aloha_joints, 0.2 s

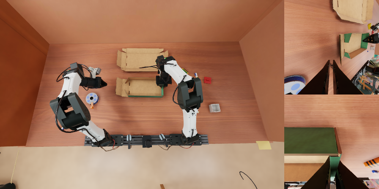R joints 19 130 102 -74 -4 19, 359 -120 29, -23 -1 -97, -3 -100 2, 8. L joints 19 110 78 -60 38 26, 358 272 92, 20 -58 -79, -14 -82 56, 7. Camera 39 25 878, 30 0 -95, -1 -100 0
[0.337, 1.916, 1.366, -1.042, 0.659, 0.447, 0.07, 0.325, 2.275, 1.780, -1.298, -0.063, 0.337, 0.09]

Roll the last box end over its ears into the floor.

[0.331, 1.950, 1.359, -1.056, 0.698, 0.457, 0.08, 0.332, 2.297, 1.773, -1.308, -0.084, 0.296, 0.00]
